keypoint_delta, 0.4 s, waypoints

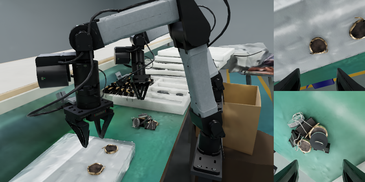R 13 311 852, 6 95 -32, -20 32 93, 59. L -113 280 468, 1 100 -1, 66 0 75, 50. Camera 411, 0 32 95, 100 1 0

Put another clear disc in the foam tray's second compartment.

R507571472503500505505497495 L500500500497500497503500504
